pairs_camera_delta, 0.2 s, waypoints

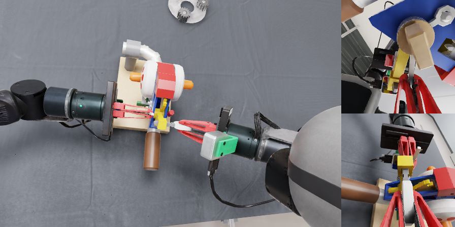R 30 26 519, -92 -24 30, 17 -96 -23, 9. L -49 -1 525, 99 11 7, 11 -99 -3, 3. Camera 700, 24 -32 -92

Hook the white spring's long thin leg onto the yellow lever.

R: position x=-3 y=+0 z=-1 rotation rx=-0.1 ry=+0.0 rz=-0.1 grip=-9 | L: position x=+0 y=+0 z=+0 rotation rx=+0.0 ry=+0.0 rz=+0.1 grip=-3
